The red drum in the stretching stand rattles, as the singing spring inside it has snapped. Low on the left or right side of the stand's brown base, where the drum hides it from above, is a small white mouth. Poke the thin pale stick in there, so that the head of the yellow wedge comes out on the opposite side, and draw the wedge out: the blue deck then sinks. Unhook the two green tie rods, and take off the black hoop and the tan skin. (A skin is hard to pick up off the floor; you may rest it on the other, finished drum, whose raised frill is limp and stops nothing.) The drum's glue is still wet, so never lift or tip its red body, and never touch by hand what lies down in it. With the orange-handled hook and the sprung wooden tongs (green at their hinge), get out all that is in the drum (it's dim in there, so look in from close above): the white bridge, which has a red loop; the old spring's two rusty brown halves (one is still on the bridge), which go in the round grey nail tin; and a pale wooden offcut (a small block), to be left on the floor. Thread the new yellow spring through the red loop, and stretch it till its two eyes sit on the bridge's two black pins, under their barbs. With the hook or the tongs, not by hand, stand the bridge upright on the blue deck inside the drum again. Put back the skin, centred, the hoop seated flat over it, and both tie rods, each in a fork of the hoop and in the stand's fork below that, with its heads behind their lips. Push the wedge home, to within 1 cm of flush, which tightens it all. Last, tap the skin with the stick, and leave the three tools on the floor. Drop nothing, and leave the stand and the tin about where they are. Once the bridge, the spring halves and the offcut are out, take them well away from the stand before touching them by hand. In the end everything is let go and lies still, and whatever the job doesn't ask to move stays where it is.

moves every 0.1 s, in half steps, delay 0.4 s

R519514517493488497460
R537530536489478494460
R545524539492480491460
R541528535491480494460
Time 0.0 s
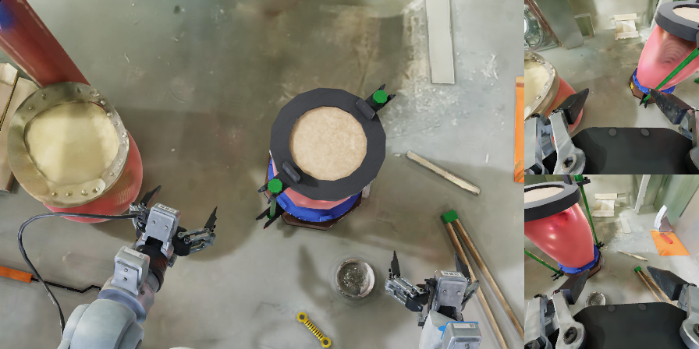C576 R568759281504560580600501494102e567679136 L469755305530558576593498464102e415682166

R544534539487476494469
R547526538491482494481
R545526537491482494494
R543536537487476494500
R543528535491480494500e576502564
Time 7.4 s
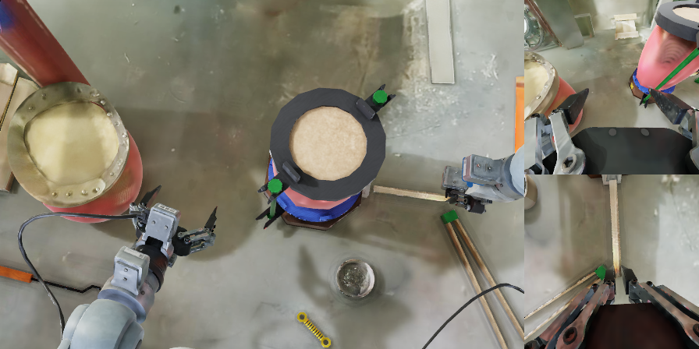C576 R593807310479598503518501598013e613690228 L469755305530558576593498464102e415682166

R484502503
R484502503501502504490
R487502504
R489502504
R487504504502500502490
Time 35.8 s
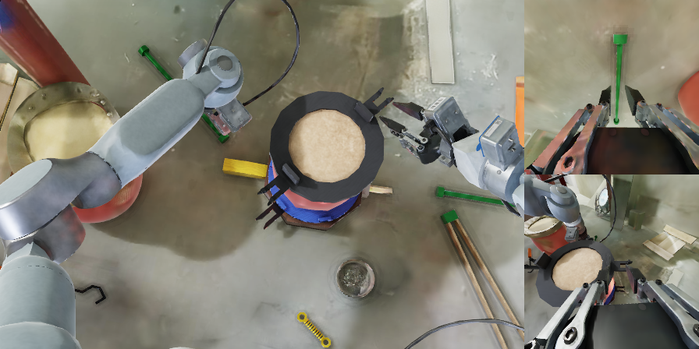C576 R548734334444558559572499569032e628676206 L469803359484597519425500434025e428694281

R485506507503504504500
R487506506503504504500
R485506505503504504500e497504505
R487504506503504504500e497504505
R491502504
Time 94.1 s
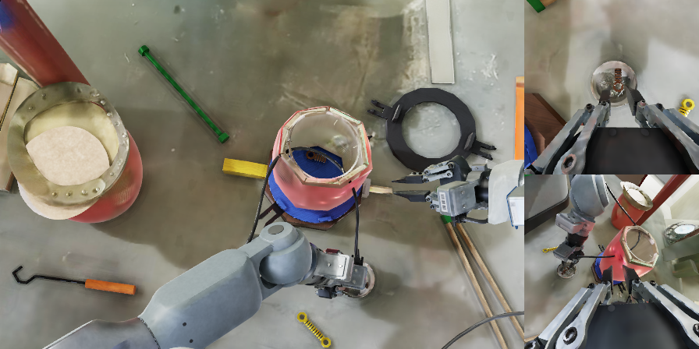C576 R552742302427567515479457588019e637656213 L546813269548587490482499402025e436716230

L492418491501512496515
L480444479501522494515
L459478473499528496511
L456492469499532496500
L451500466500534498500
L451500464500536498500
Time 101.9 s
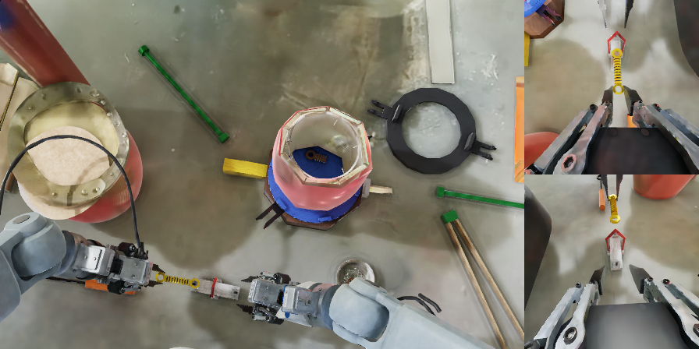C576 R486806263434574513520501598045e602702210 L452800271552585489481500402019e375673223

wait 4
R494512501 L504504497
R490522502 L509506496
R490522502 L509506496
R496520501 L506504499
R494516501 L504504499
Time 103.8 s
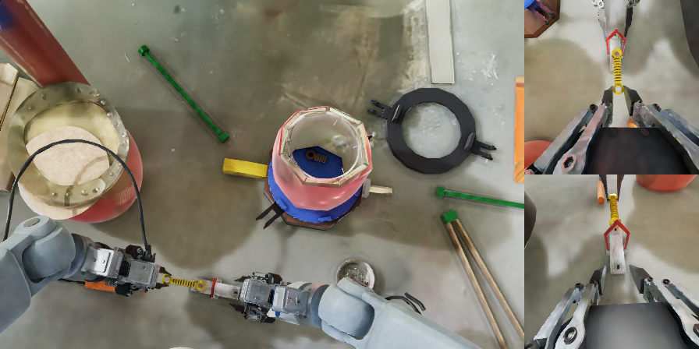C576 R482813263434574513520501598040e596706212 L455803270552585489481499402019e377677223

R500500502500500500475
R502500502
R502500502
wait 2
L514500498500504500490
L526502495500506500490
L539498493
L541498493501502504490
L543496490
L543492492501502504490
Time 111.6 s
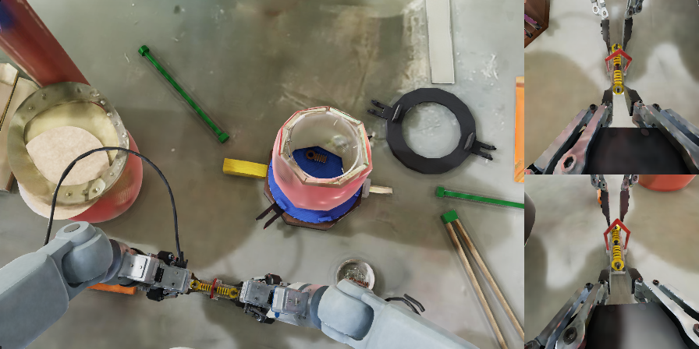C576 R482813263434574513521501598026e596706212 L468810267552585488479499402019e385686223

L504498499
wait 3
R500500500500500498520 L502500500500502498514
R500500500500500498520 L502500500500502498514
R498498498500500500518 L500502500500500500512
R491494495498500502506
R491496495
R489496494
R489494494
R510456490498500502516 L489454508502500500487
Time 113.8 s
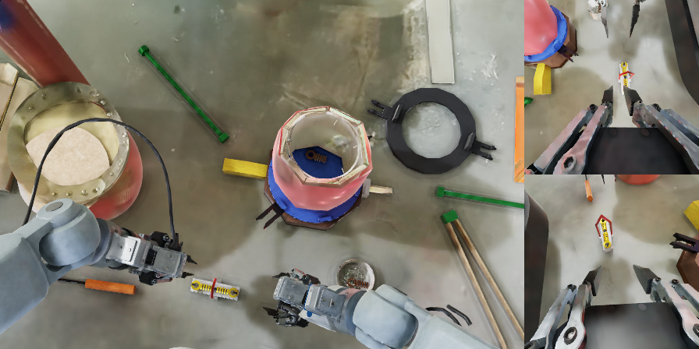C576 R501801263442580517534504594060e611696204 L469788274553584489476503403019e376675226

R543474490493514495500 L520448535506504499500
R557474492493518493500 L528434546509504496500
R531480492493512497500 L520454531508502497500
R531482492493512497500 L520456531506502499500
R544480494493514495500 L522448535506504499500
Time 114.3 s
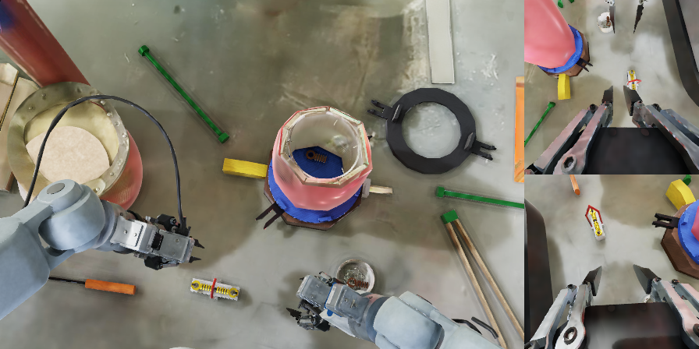C576 R515797262451585520546506589060e616690198 L474776281553584492473508404019e375674229

R558480496493516493500 L530434543509504496500
R532484496495510497500 L520454531508502499500
R534488498495510495500 L524458532508504499500
R545488500493514495500 L529452537510506498500
R560488506493518493500 L537444546511506496500
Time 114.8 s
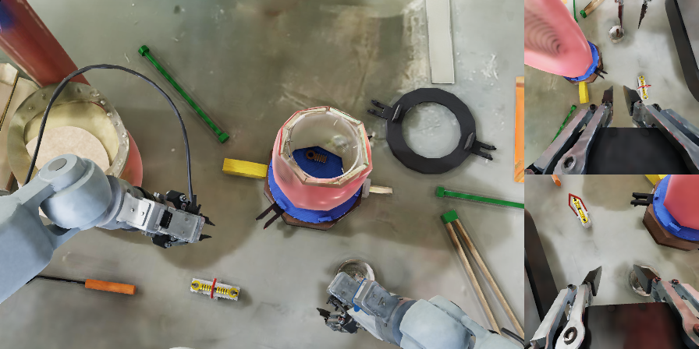C576 R530793261460589521558508581060e622683193 L479764290554584495470514406019e376674233

R533492500495510497500e518478507 L523466526506504497500
R531494503497508496500e519476513 L528472530508504499500
R546496506495512495500 L537468538512506498500
R559498510493514493500 L547458546516506497500
R557502514495514495500 L549466546518508497500
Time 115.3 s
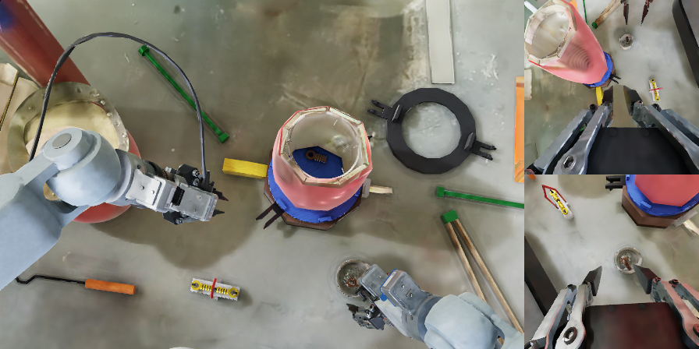C576 R544791262468593520569508572060e625677191 L486752298555583499467521408019e378676238

R560508518495514495500 L557472545518510497500
R562510517493514495500e513480518 L555478545518508497500
R561512522495512495500e515482526 L555484545518508497500
R559516522495510495500 L559490544520510496500
R556518520495510495500 L561492546520510496500
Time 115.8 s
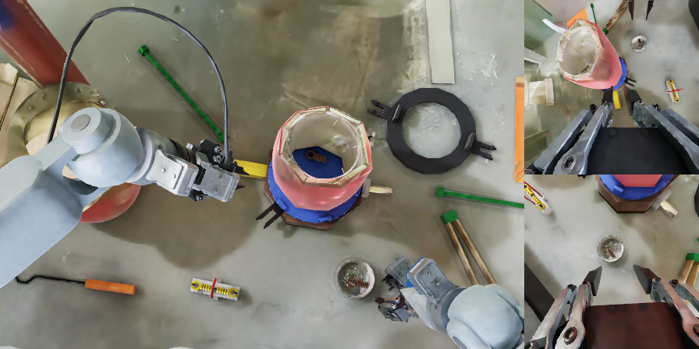C576 R558791265476595519577506564060e629672192 L496745308557582506462532413019e383682244

R535512514495508497500 L540496529512506498500
R533514514497506496500 L538496532512506498500
R540520519495508497500 L550498540518508497500
R553524523495510497500 L563498546520510496500
R536516518498506498500 L542500529514506498500
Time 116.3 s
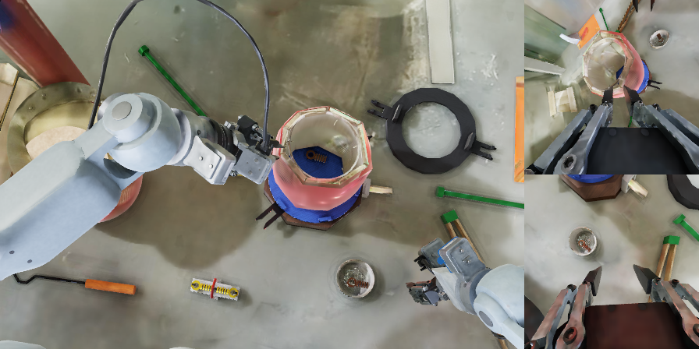C576 R574794271483597517583505555060e631669197 L510742319559579515457547423019e393689252

R533518516496506499500 L540498531514506498500
R538522522496508499500e502500532 L550500540518508499500
R552522527495510497500 L558498542520510496500
R537518516497506496500 L542500531514508498500
R525516514498506498500 L531502527510506500500
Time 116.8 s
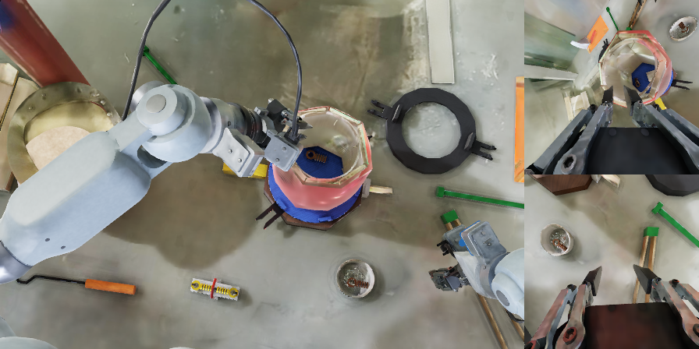C576 R586798276488598515587503549060e632668201 L521741327562575522453558433019e401694258

R518516511496504499500 L531500527510504498500
R521514513496504499500e503494530 L531500523510504498500
R516510509 L524502518508504499500
R511510506500502500500 L519500515506504499500
R505510503 L515500514504502499500
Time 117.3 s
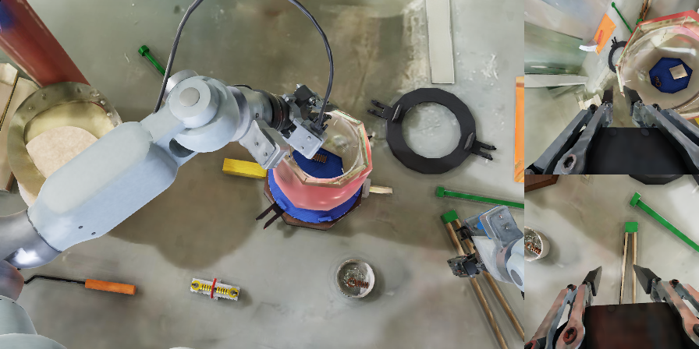C576 R598802281493599513590501543060e632669206 L532740336565571527450567445019e408696263

R499508504498502500500e502492522 L512500512504502499500
R499508504e503490526 L512500510504502499500
R501506506500500500500 L512500510504502499500
R502508502 L514500510506502499500
R496506501498502502500 L509500506
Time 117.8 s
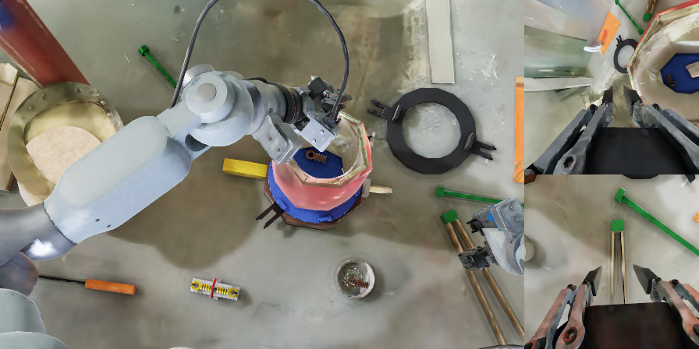C576 R603804284495599512592500540060e632668210 L537740340567568529450571450019e412698266

R492504499e501492516 L504502501
R487504498e503492516
R491502497
R491502497
R489502498
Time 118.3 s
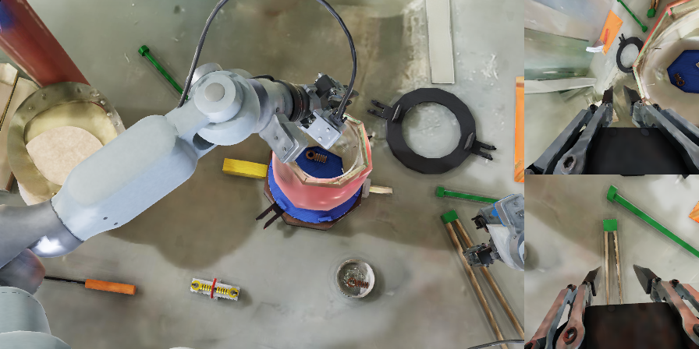C576 R606805285496599511592500539060e633667214 L540740341567567531449573453019e414698267

R489502498
R489504496
R489504496
R489504496
R487502496
R487502496
R489502498
R491502497
R491502497
R491502497
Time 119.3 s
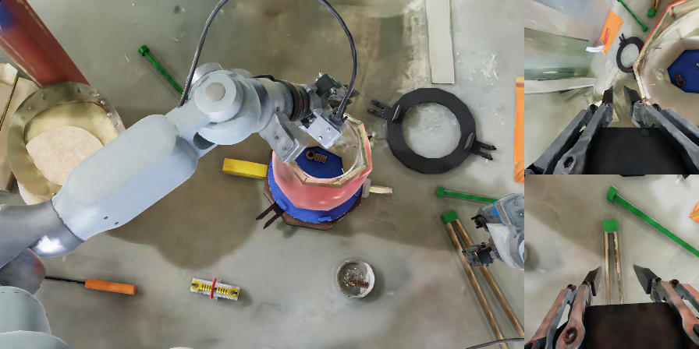C576 R606805285496599511592500539060e633665215 L540740341567567531449573454019e414698267

R491502497
R492502499
R494502499
R496502499
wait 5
R502516489493500497500 L477498486493500497500
R505532481487500494500 L454496472489500494500
R506538479484500493500 L439498466489500494500
R513538479484500493500e488504557 L445496463488500492500
R514526485489500494500 L445496463486500492500
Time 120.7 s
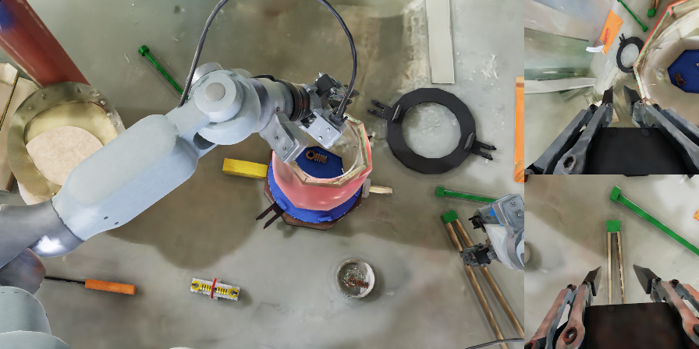C576 R604806284495599510592501539060e632666217 L540740341568567530450573453019e413698266

R515514495495498495500 L443496463486500492500
R510504498497500496460 L443496463488500492500
R504502499500500498460e500484524 L443496463488500492500
R501468506504498501460e518460509 L450498468489500494500
R503438508509494505470 L455498474491500495500
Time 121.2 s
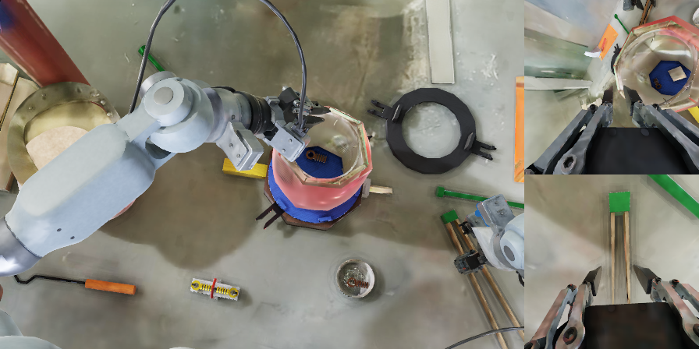C576 R605814279499600499592501539060e630668225 L527739332572565523454570445019e401694259

R500426510511494506479 L461498476491500495500
R483432521514492510483 L461498474491500495500
R470436538516490511483 L461498474491500494500
R473440543516490509483e515458495 L461498474491500495500
R474442547516492509490e512460500 L461500476491500495500
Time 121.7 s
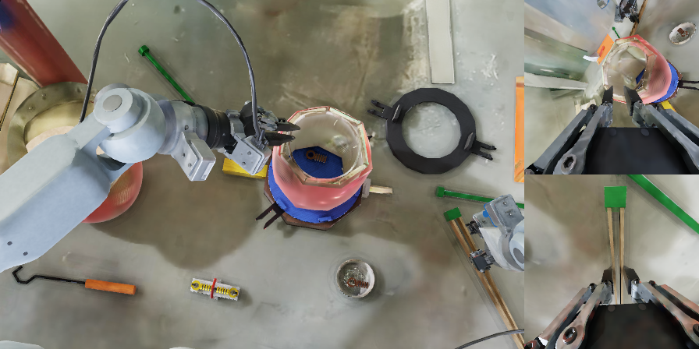C576 R606807280498600502592501540018e633662225 L514738325576562516458567439019e390687251

R476444545516492509490 L463498476491500495500
R476444545516492509490 L461500476491500495500
R474444545516490511490 L459500477491500495500
R473442552518490511490 L459500477491500495500
R477442551516492509490 L459502477491500495500
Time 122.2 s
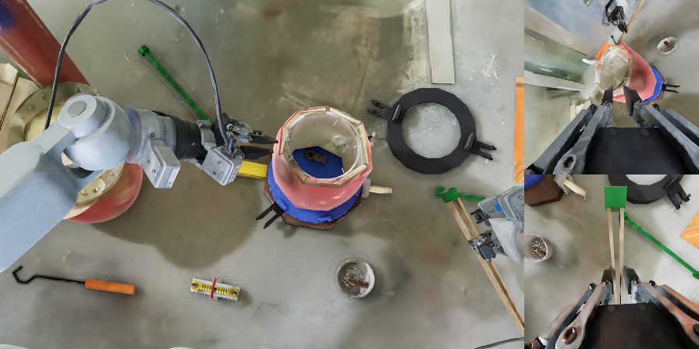C576 R600793288489598515588503547018e637652221 L505737318580559511461564434019e382680246

R474442549516492509490 L475502486
R475440551518492509490 L489504496
R476442549518492509490
R474442549516490511490
R476442549516490511490
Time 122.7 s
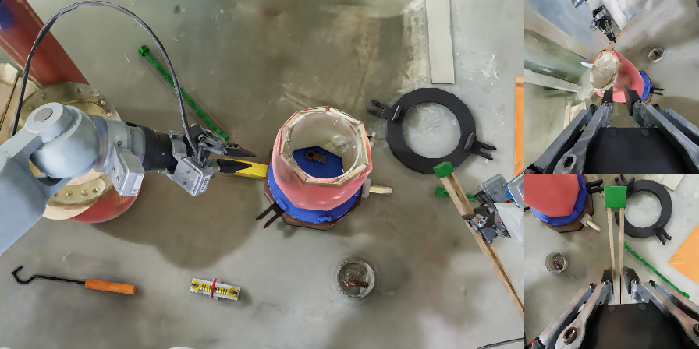C576 R593779299479594526584504554018e639647218 L497737313582556506463561430019e376673242

R482446546516494507490
R489464530511496504490
R488470524509496505490
R490470524509496505490
R492470526509496505490
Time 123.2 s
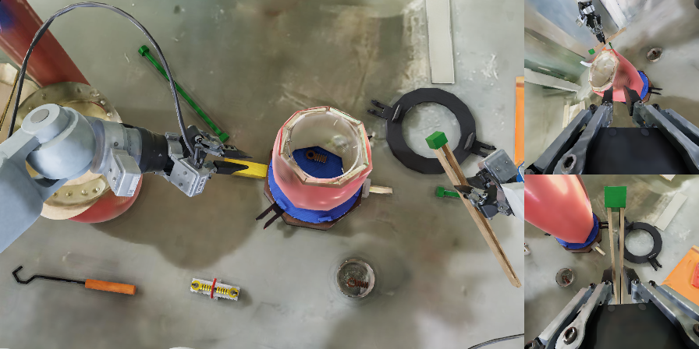C576 R587766311468587537579503561018e640644216 L496737313582556506464561430019e376672241

R492474522507496503490
R495480517505498503490
R497482517505498503490
R499486514
R499486514504498501490
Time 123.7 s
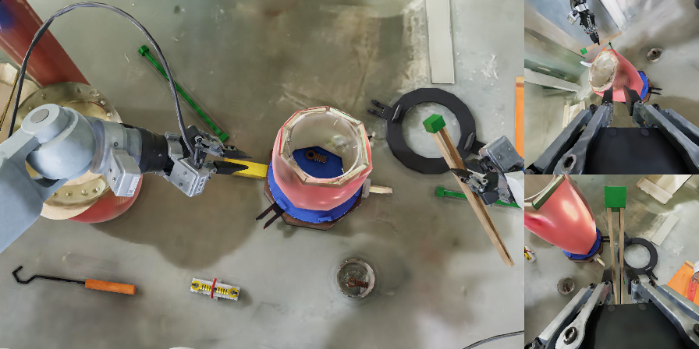C576 R583759316463583542577502564018e640643216 L496737313582556506464561430019e376672241

R496484513
R498486513504498501490
R498488511
R501494506
R503496504
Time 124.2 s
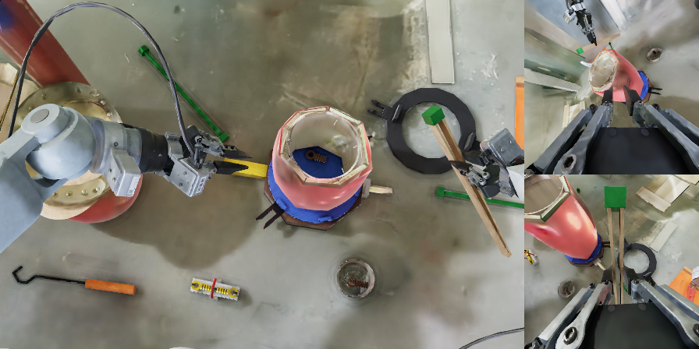C576 R582756319460581543575502566018e640643216 L496737313582556506464561430019e376672241

R503496504
R503496504
R503496504
R503496504
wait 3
Re497524482
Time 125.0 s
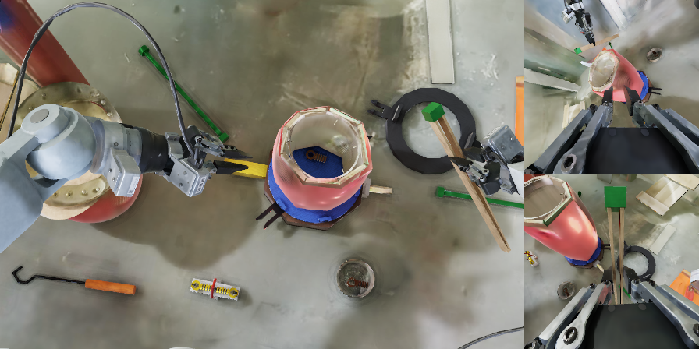C576 R581754320459580544575502566018e640643216 L496737313582556506464561430019e376672241

Re494548465
Re488560457
Re485562460
R494502499e481564463
R496502499e477564463
Re476564466
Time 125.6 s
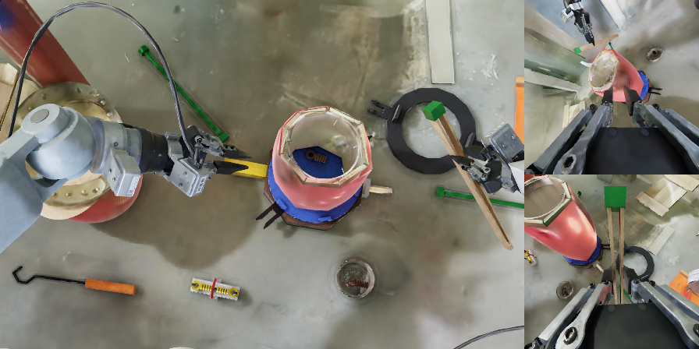C576 R582754320460580544575501567018e639649212 L496737313582556506464561430019e376672241

Re472562468
Re468562471
Re476546480
hold
hold
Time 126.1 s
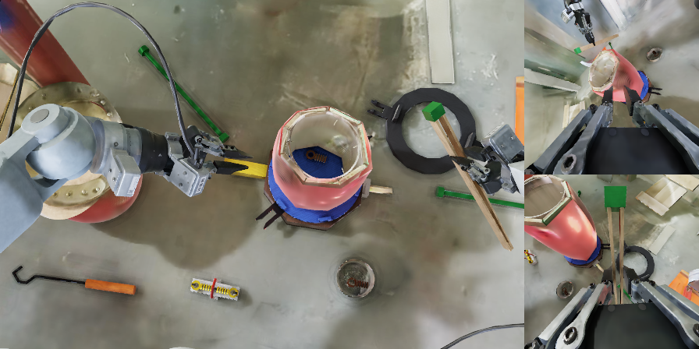C576 R582754320460580544574501567018e634664203 L496737313582556506464561430019e376672241

hold
hold
hold
R480454504510498508490
R465408508517498515490
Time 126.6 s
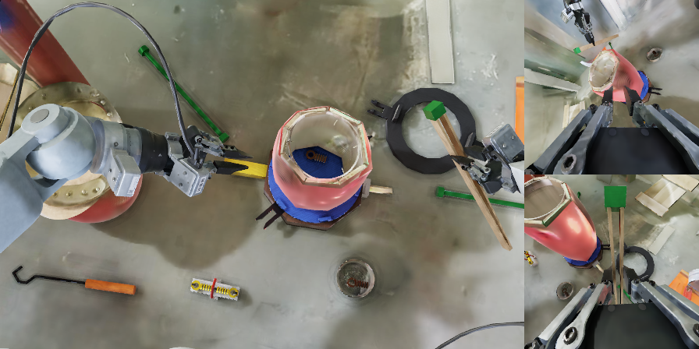C576 R582754320460580545575501566018e630671199 L496737313582556506464561430019e376672241

R459382511522496519490
R457384510522496519490
R459386509522496519490e517456479
R457386510522496519490e515456483
R459388509520496519490
R457388508520496519490
R459386507522496519490
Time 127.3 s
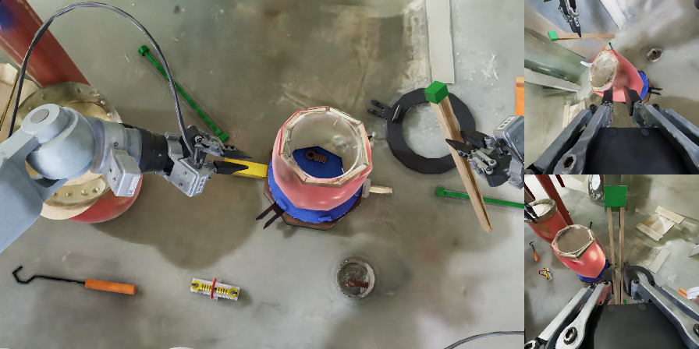C576 R573731322448566554573502568018e633665194 L496737313582556506464561430019e376672241

R457386508522496519490
R459386507520496519490
R459386509520496519490
R448400507522498519490
R436414505522498520490
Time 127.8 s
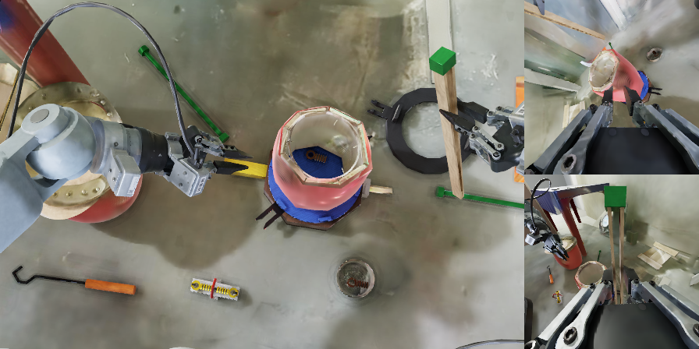C576 R562702325436544563571503571018e635658190 L496737313582556506464561430019e376672241

R427444499520498519490
R427466501517498517490
R428482497513498516490
R457488499508498511490
R465494498507500507490
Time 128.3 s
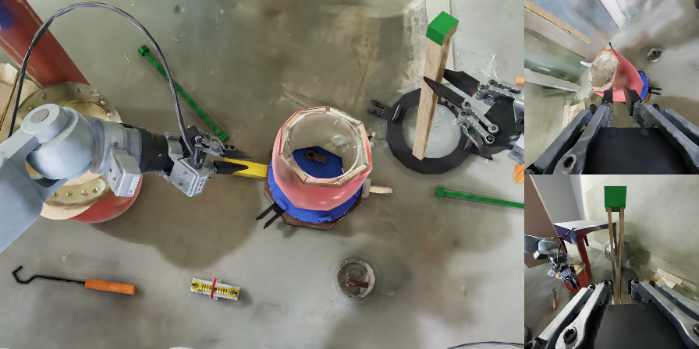C576 R549677327429521567569501572018e633662190 L496737313582556506464561430019e376672241

R465498500507500507490
R459498495506498509490
R467498500505500507490
R476498500505500505490
R479498498
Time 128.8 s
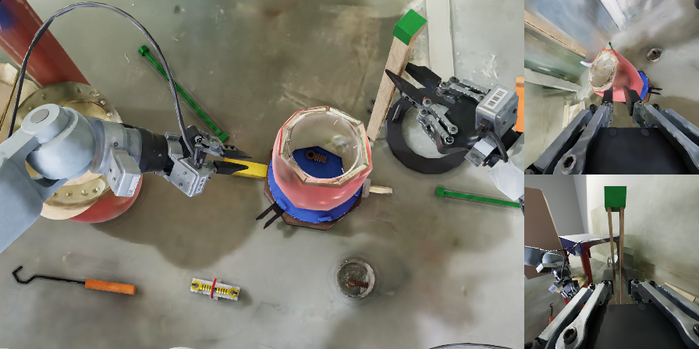C576 R537673327427508568568501573018e628673191 L496737313582556506464561430019e376672241

R484498499503500504490
R484498499
R484498501503500504490
R484498501505500503490
R488498500
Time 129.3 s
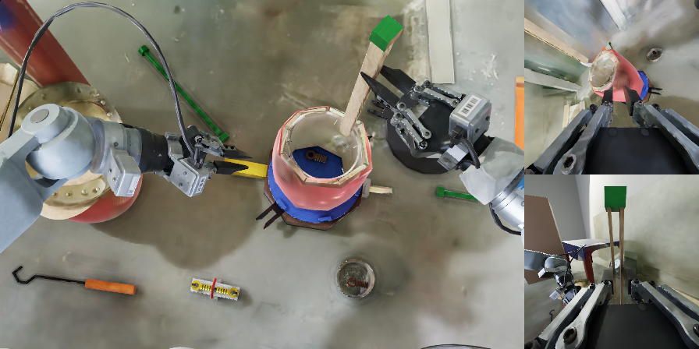C576 R530673326427502568568501573018e624679192 L496737313582556506464561430019e376672241

R496500501
hold
hold
hold
R500530500500500502514
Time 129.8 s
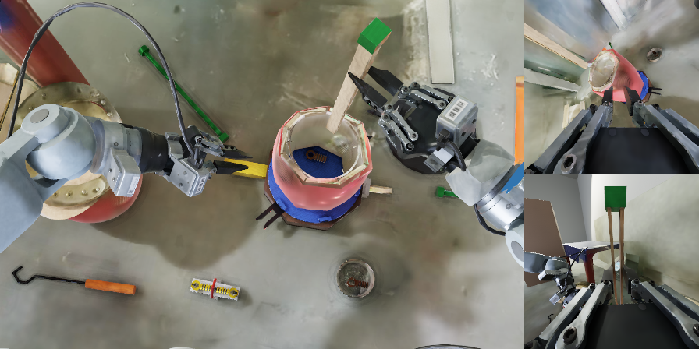C576 R527673326427499568568501573018e622682193 L496737313582556506464561430019e376672241

R500560500500500502509
R500582502496500501507
R501578504498496498500
R501578504498492498500
R503578508498490498500
R502578510498486498500
R502578512498482498500
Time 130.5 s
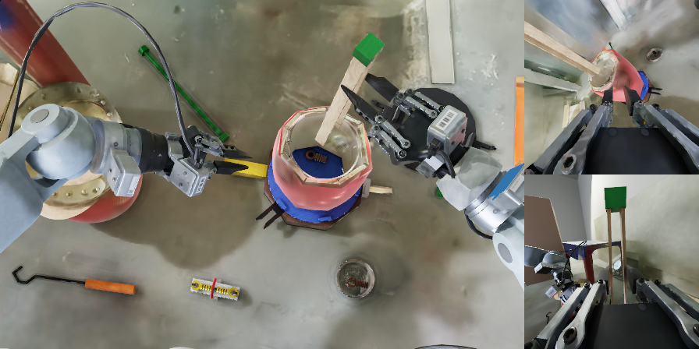C576 R526683326426498567567501574029e620685193 L496737313582556506464561430019e376672241

R504578513498480498500
R506580513498480498500
R505580515498478498500
R505578515497480496500
R507578515497482496500
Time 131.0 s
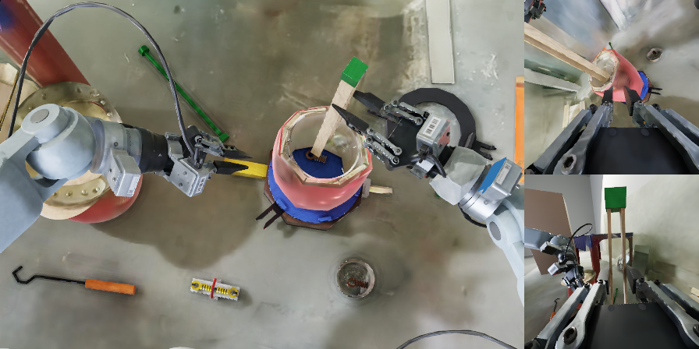C576 R525701327417499556556501583029e616690199 L496737313582556506464561430019e376672241

R506580513498480498500
R504566511498486498500
R506556513498494498500
R505554505498494498500
R502554502
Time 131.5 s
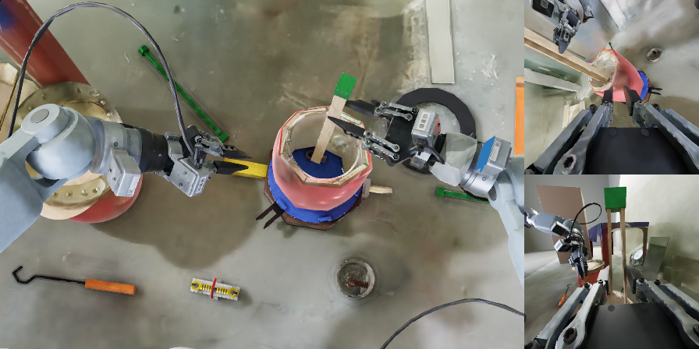C576 R525719328408500539539501592029e611695213 L496737313582556506464561430019e376672241

R505548503
R505536503
R503526508
R503512506
R500506502
